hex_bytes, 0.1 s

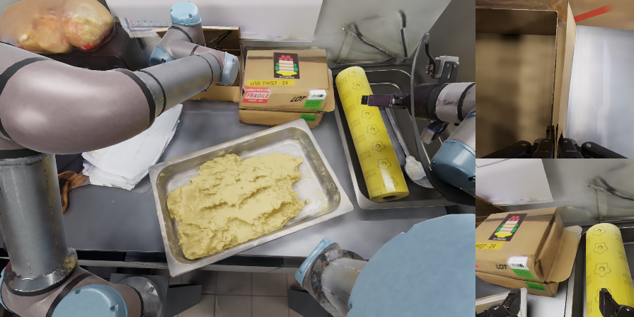R 351 535 425, -35 71 62, 94 29 19, 87. L -147 726 637, 0 100 4, -4 5 -100, 3. Camera 769, -2 90 44, 100 3 0

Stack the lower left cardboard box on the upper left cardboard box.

800800800800800800000800800800800800800FF1
